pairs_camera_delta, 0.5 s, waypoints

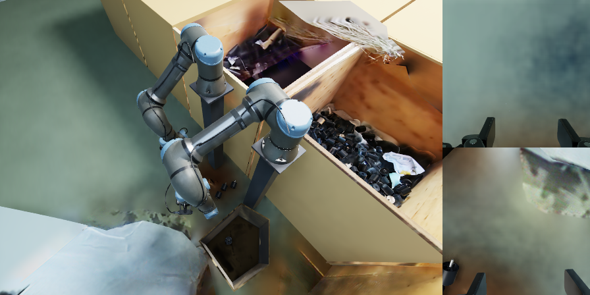R -218 387 1384, -2 46 89, -100 2 -3, 76. L -370 85 1697, 8 42 90, 57 -76 30, 64. Camera 1674, 0 -49 -87

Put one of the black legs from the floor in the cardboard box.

R: position x=+88 y=-12 z=+151 rotation rx=+2.4 ry=+13.7 rz=+8.2 grip=-1 | L: position x=+0 y=+0 z=+0 rotation rx=+0.1 ry=+0.0 rz=+0.1 grip=-1
